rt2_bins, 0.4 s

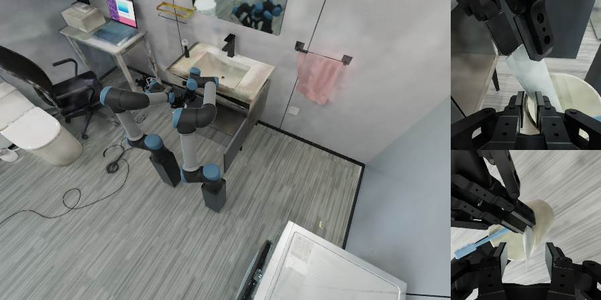R 409 241 430, -38 19 -91, 71 -57 -42, 40. L 394 280 376, 7 -82 -56, -100 -9 0, 11. Camera -499 -637 1674, 46 26 -85, 49 -87 0

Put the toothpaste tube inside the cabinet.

0 127 129 125 128 127 128 135 128 128 128 128 128 128 254
